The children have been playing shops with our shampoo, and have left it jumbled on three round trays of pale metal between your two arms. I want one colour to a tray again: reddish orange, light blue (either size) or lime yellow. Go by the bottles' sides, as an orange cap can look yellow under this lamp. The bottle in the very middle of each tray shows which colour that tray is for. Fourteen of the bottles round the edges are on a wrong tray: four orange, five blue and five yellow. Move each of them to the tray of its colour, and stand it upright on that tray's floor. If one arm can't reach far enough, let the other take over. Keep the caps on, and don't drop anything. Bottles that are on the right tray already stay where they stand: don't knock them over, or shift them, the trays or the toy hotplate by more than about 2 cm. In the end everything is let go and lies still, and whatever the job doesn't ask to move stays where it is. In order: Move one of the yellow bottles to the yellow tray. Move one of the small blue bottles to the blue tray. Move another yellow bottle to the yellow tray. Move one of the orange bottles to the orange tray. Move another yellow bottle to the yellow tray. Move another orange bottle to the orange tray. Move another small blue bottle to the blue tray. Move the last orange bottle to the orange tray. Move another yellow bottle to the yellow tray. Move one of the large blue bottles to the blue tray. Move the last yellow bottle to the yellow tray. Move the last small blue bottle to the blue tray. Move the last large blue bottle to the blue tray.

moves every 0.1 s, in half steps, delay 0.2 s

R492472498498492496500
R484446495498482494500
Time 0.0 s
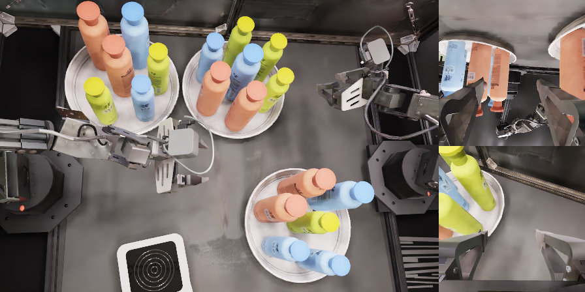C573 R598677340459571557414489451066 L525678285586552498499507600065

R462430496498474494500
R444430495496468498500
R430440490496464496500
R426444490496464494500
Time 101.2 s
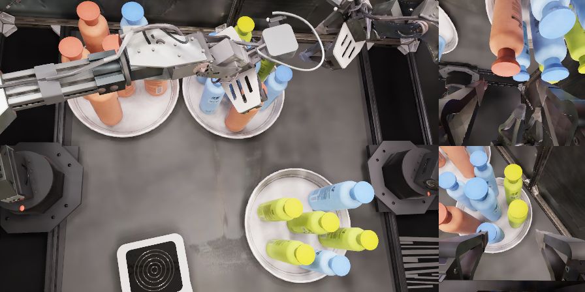C573 R573649347452583529448500415065 L545650322560578520468500595064

L512510497
L512512495
L510516495
L506512494
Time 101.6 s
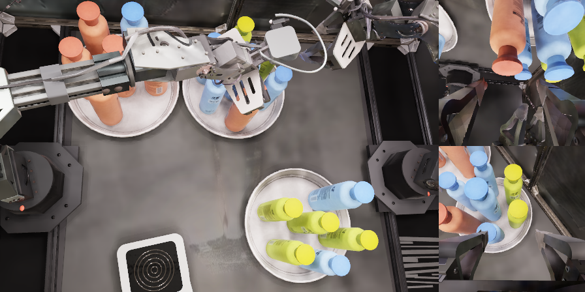C573 R573649347452583529448500415065 L546651322561577520468500595064

L504506492
L502504492
L504504492
L504500494
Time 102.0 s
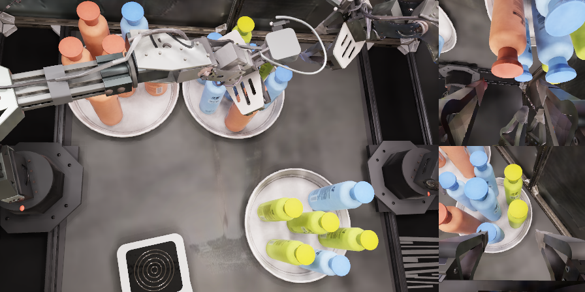C573 R573649347452583529448500415065 L547652322561577520468500595064

L504502492
L502502494
L502500496
hold
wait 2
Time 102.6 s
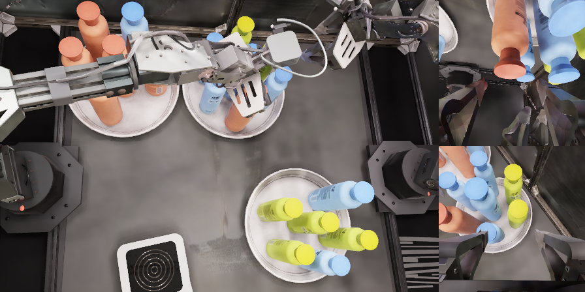C573 R573649347452583529448500415065 L548653321561576520469500595064

L506524502
L512548505
L514550507
L510538507
L504522506500500500460
L500510504500500500460
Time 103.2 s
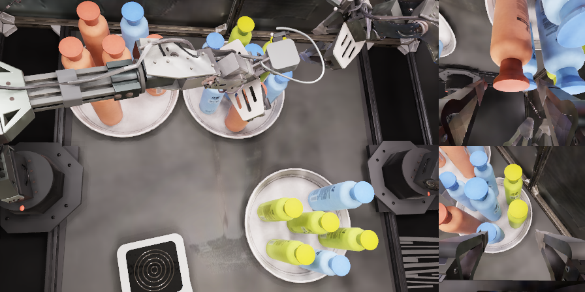C573 R573649347452583529448500415065 L550659321561576520469500595064

L498502504500500500460
L498502504500500500462
L498502504500500500462
L498502504500498500462
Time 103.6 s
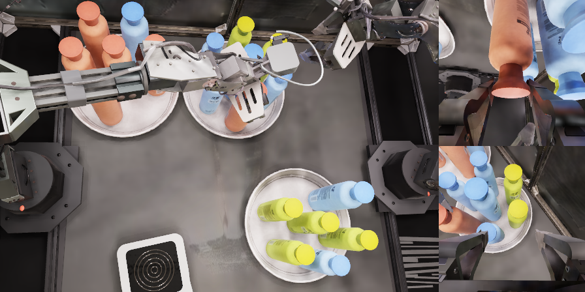C573 R573649347452583529448500415065 L550661322562576520470500595038

L498484504
L498466504
L498428504
L502394504
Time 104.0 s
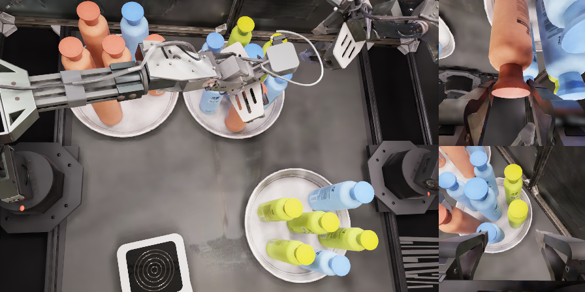C573 R573649347452583529448500415065 L550661321561577520470500595038

L506400504502500494490
L506426502503500490490
L506448502503500490490
L506452502503498490490
